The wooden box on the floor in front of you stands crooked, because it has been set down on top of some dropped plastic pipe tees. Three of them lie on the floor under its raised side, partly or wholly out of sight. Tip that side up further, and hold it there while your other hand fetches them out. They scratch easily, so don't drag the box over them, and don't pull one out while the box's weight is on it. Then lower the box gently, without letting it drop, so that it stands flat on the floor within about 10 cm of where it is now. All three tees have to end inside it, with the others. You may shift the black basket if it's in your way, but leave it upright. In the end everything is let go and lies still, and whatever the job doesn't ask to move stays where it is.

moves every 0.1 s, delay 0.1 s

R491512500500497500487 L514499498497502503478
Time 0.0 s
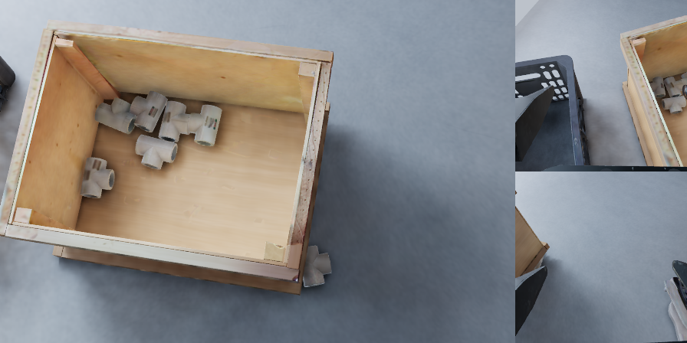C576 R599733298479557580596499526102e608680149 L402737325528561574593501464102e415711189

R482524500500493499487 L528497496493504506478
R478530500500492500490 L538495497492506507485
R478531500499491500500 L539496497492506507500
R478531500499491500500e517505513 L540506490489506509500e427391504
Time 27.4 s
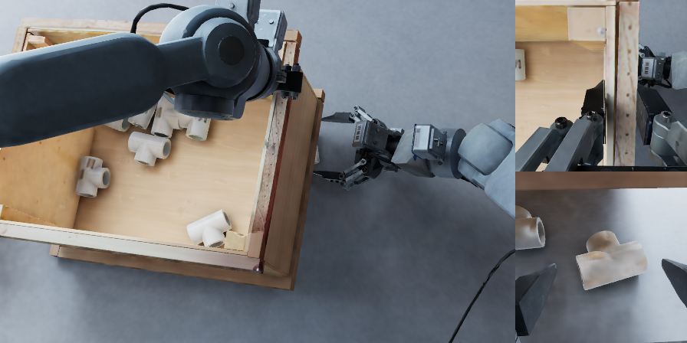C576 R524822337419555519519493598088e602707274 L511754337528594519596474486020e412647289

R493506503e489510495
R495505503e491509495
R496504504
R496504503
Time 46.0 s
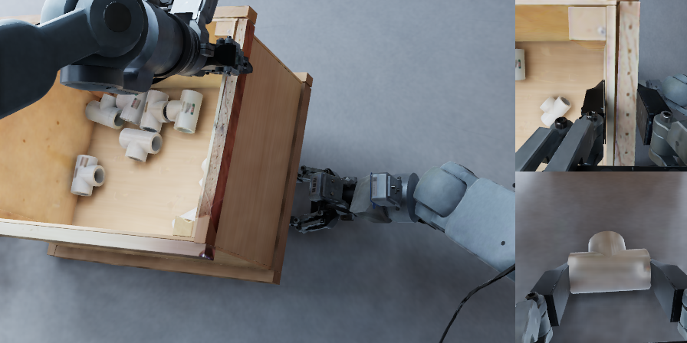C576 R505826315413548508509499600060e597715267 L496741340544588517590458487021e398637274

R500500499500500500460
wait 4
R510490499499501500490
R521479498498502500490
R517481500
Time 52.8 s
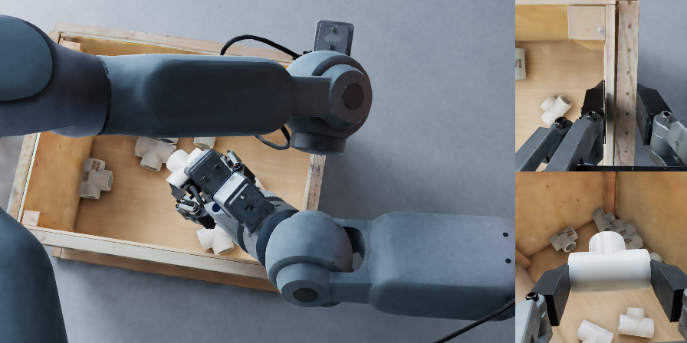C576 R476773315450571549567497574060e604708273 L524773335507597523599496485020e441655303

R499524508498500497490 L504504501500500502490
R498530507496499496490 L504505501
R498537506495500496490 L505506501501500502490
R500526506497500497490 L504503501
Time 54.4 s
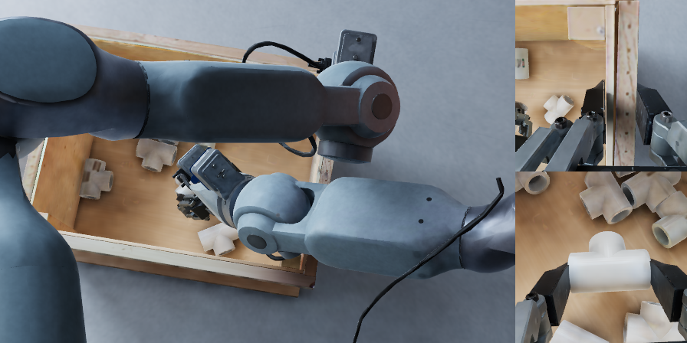C576 R475815319460586532566502575060e584709279 L527778335501597523599503485021e448659304

R500508502 L504503501
R500506503499500500490 L504503501
R500506501 L504503501e500507499
R500506501499500499490 L504503501e500507499
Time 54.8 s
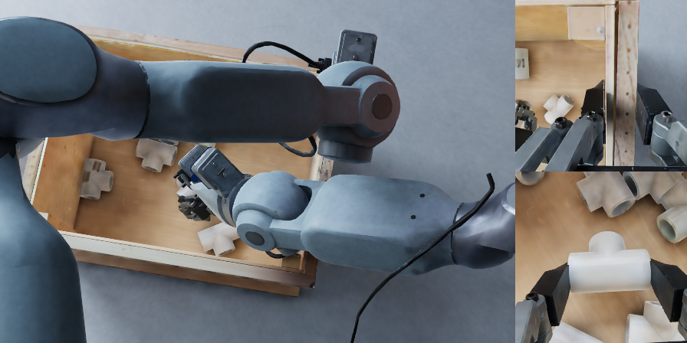C576 R475818319461587530565503576060e582709280 L527778335501597523599503485021e448659304

R499507500 L504503501
R498505500 L504503501
R500503500 L504503501
L504503501
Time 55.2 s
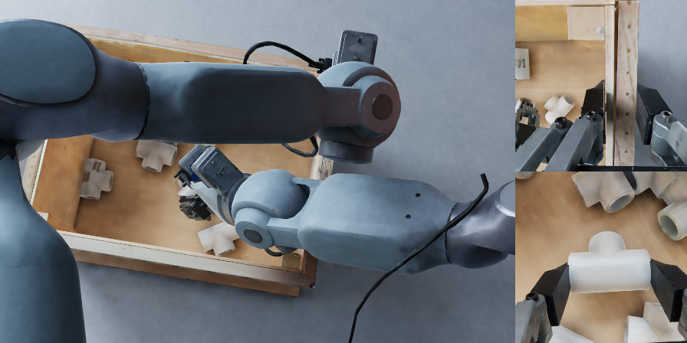C576 R476821320462587529565503576060e581709280 L527778335501597523599503485021e448660304

R498499500 L504503501
R498499500 L504503501
R498499500 L504503501
L504503501
L504503501
L504503501
L504503501
L504503501
L504503501
L504503501
L504503501
R500500500499500500518 L504503501500499499539
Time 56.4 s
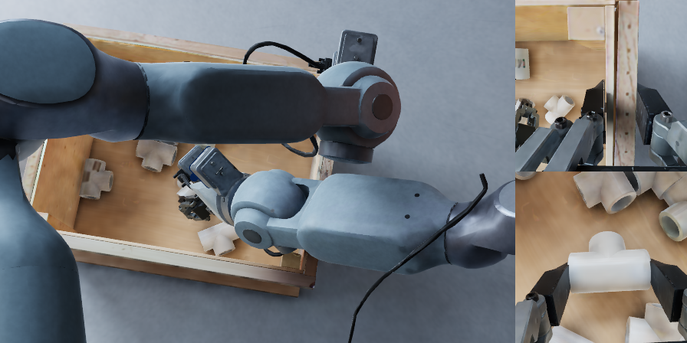C576 R475821319461587529565503576060e580709280 L527778335501597523599503485021e448660304

R500500500499500500518 L504503501500499499539
R500500500500500500516 L504501500500500499532
R500500500500500500505 L507498499500501499513
L506498499
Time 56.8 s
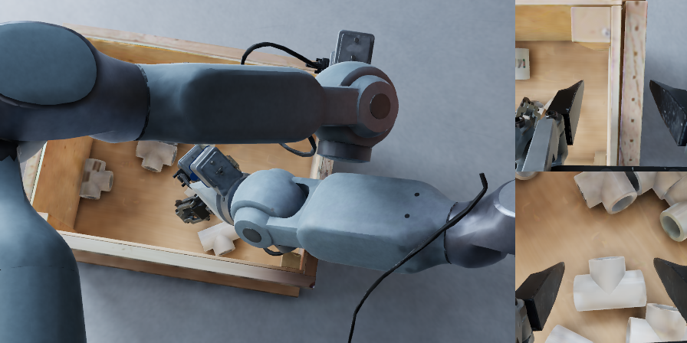C576 R475821319461587529565504576077e580709280 L526779335500597523599503486057e448661304

L504498499
hold
hold
R503486500502501501500 L501494499
R505472499505502502500 L502487498
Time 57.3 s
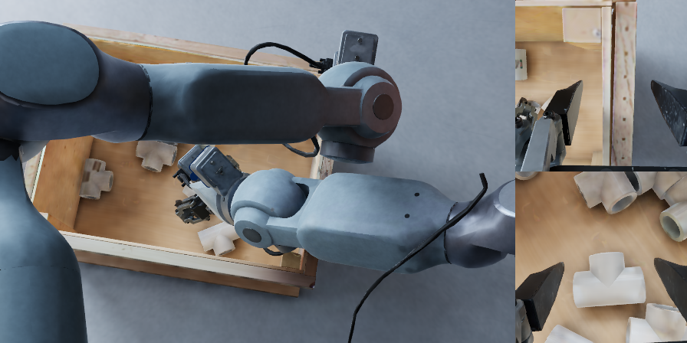C576 R475820319461587530566503575077e581709280 L527779335501597523599502486058e449660304

R504464499506502503500 L502483498
R501461497505501503500 L500483498
R501462498505501503500 L499484498
R504456497507501503500 L497479498
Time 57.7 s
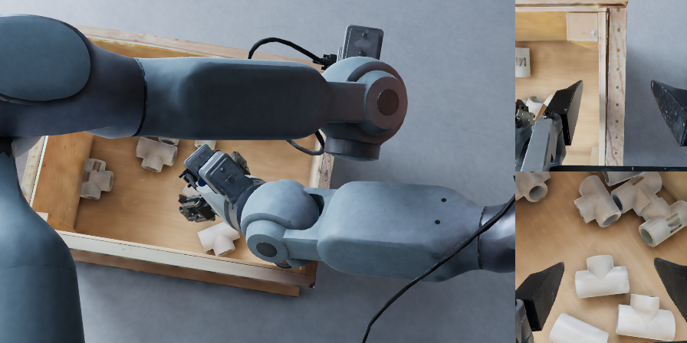C576 R478806320460584538568499574077e590707280 L528773334501597523599502486058e447657304

R505450496508502503500 L495474497e484492498
R503451496507501504500 L493475498e483494497
R501457497506501504500 L494480497
R503462498506501503500 L493482497
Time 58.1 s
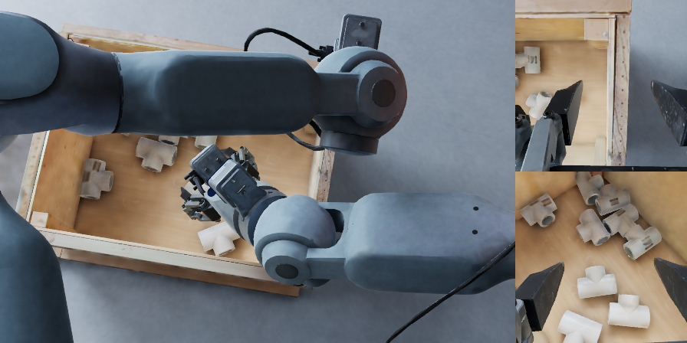C576 R480789319458578547570495571077e598704279 L526764333501597523599502486058e443654303

R502462498506501503500 L492484498
R503462498506501503500 L492486499
R503463498506501503500 L492487498
R503464498505500502500 L493488499e488498496
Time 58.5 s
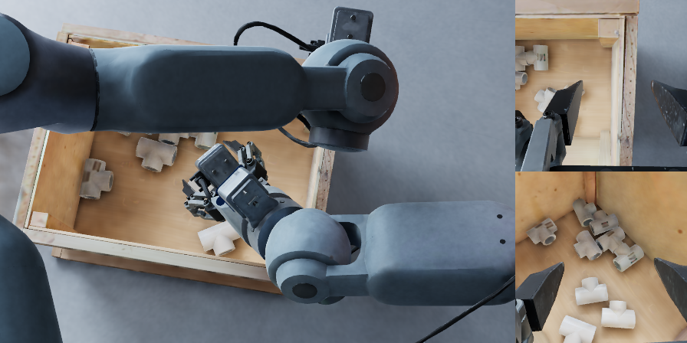C576 R482774318456572554571491569077e604702279 L523758333501597523599502486058e439651302

R502467499505500502500 L494491499e489500497
R502471500504500502500 L495494499
R502478498503500502500 L496496498
R502486500 L497496499
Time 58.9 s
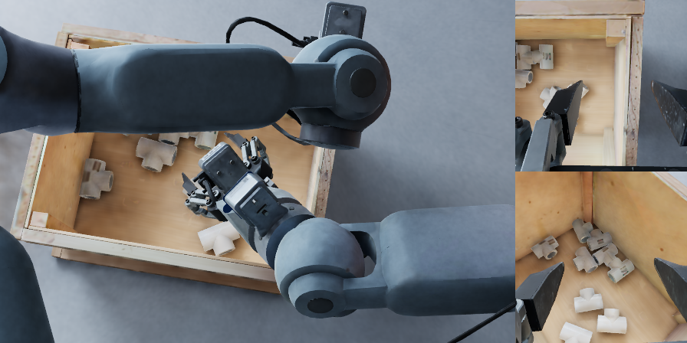C576 R483762318455567559572489569077e607700279 L521754332501597523599502486058e436650301

R502490499502500500500e501491508 L498498499
R503489501e501489509
R501489500502500501500
R501491499
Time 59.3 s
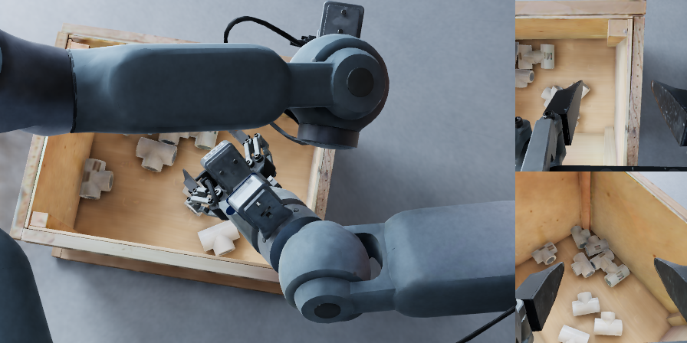C576 R484757318454565560572488568077e608697281 L520754332501597523599502486058e435650301

R502494499
R501493499501500500500
R502492501e500492506
R502493500502500500500e501491507
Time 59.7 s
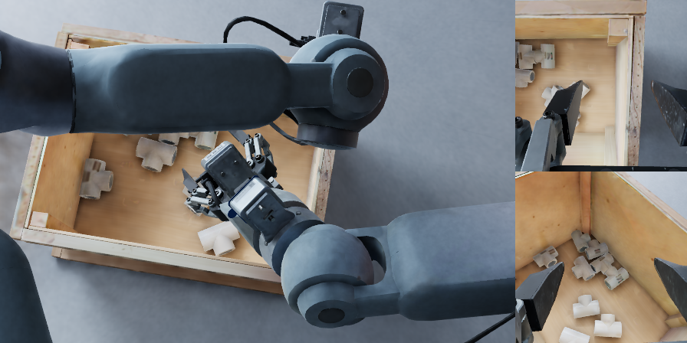C576 R484754318454564561572487568077e608696281 L520754332501597523599502486058e435650301

R502495501
hold
hold
hold
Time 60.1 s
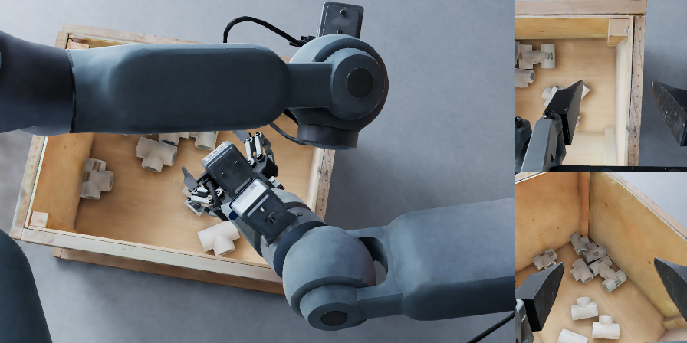C576 R484753318454563562572486568077e608694283 L520754332501597523599502486058e435650301

hold
hold
hold
hold
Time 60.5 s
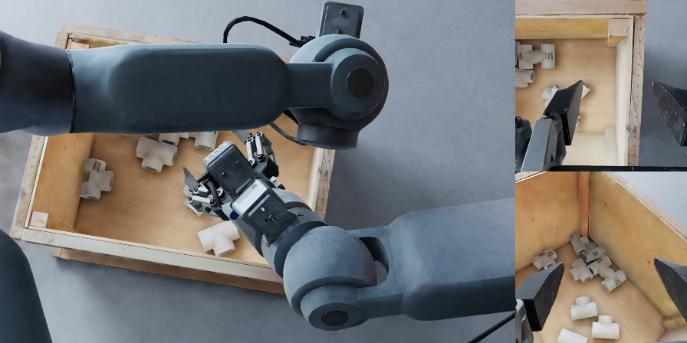C576 R484753318454563562572486568077e608694283 L520754332501597523599502486058e435650301

hold
hold
hold
hold
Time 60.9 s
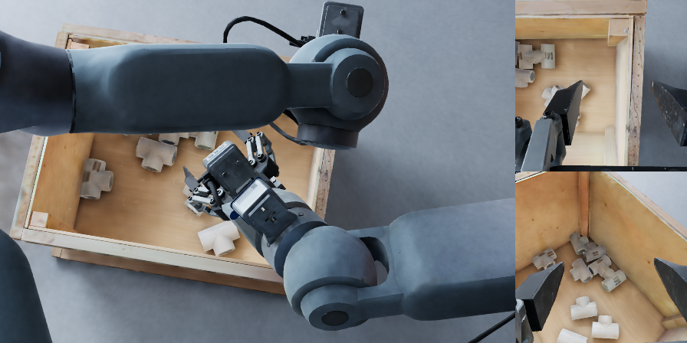C576 R484753318454563562572486568077e608694283 L520754332501597523599502486058e435650301

hold
hold
hold
hold
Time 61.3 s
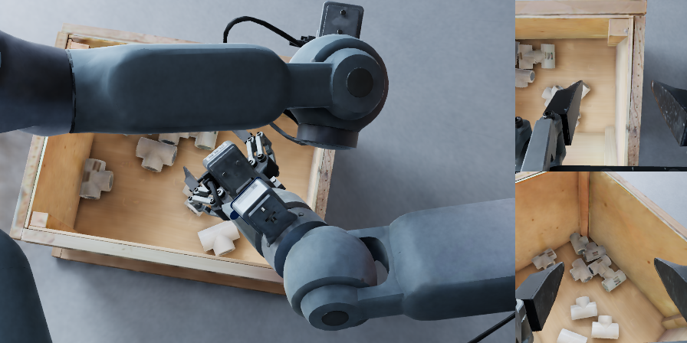C576 R484753318454563562572486568077e608694283 L520754332501597523599502486058e435650301

done
